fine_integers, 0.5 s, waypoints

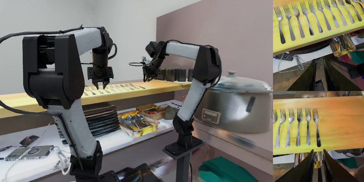R 308 -232 292, 67 -4 -74, -6 -100 1, 25. L 231 91 292, 59 -17 -79, -28 -96 0, 24. Camera -401 311 400, 82 -54 -20, -55 -83 0
30809,-23215,29161,29085,-776,11125,2496,23081,9054,29196,28612,-4038,9752,2398

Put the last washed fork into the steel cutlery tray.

34813,-23641,30452,29254,592,11767,2472,23076,9051,29198,28603,-4046,9734,2478
